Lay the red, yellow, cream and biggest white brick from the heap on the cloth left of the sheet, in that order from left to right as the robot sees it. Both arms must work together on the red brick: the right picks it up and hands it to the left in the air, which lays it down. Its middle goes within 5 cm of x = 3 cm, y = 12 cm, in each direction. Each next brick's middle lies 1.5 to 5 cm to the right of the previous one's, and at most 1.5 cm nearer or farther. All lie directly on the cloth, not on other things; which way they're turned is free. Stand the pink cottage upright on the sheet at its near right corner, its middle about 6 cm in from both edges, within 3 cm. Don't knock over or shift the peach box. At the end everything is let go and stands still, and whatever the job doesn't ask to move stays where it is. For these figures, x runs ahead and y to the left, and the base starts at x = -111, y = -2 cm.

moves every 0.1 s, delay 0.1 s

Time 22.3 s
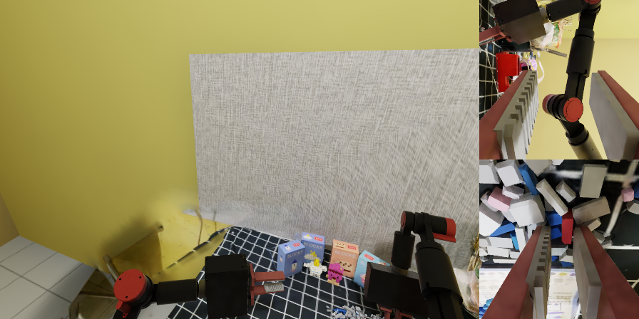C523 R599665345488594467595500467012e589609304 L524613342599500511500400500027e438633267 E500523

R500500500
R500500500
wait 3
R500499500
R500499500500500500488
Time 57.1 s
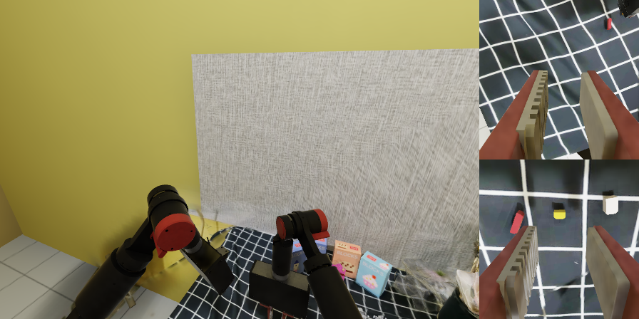C523 R524656347500600499592500461026e553609290 L488624349525594524569500427016e432606303 E500523

hold
hold
hold
R512502504500505500500e505503501
R546507512499518501500e520512504
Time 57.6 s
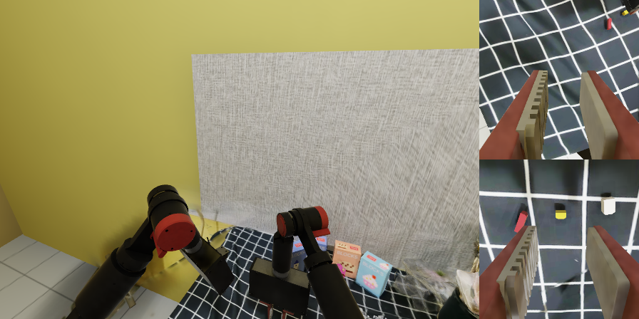C523 R525655347500600499592500461026e554609291 L488624349525594524569500427016e432606303 E500523

R588512517499532502500e539522506
R617514513499540501500e551527504
R625513502499542499500e553525500
R611508492500536497500e547521496
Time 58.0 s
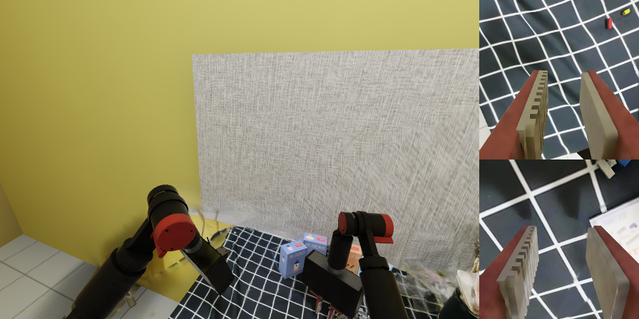C523 R564660353497600499562501422026e569617292 L488624349525594524569500427016e432606303 E500523

R572504490501523497500e531513495
R527501495501509499500e512505497
R504500499
hold
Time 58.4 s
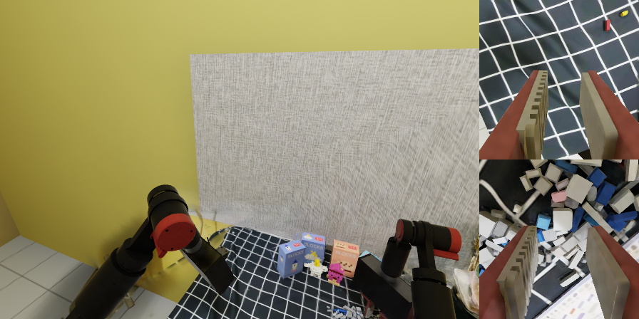C523 R590661350500600500537500407026e581622291 L488624349525594524568500427016e432606303 E500523

hold
hold
R500502499499500500491
R500504499499500500491
